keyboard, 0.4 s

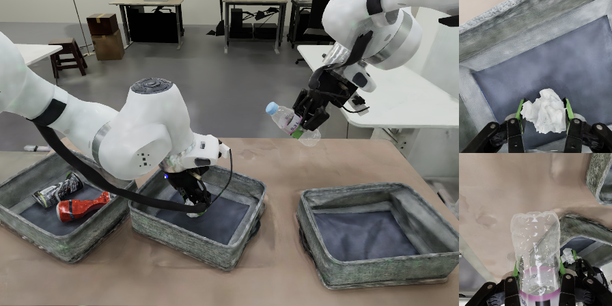R 171 368 615, -47 88 -4, 9 0 -100, 44. L -82 514 484, 15 98 15, 70 0 -71, 50. Camera 553, 1 59 81, 100 -1 0

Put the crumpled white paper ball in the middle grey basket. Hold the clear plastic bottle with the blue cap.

R> x40 L> f8 z22
